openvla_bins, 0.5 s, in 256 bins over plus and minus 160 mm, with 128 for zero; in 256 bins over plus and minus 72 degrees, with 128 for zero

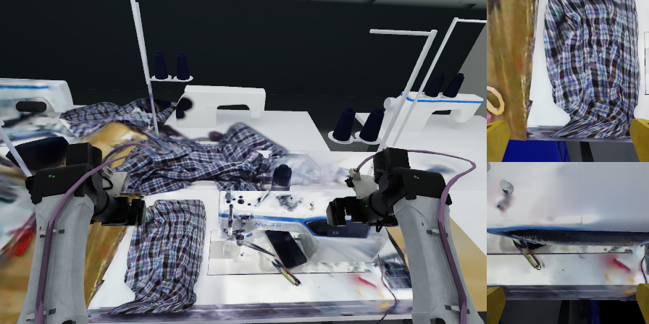R 285 148 635, -8 44 90, 100 1 9, 94. L -312 138 606, -9 43 90, 100 1 9, 87. Camera 787, 4 -80 -60

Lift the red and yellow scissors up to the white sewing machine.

128 128 128 128 128 128 255 42 167 147 116 115 115 196
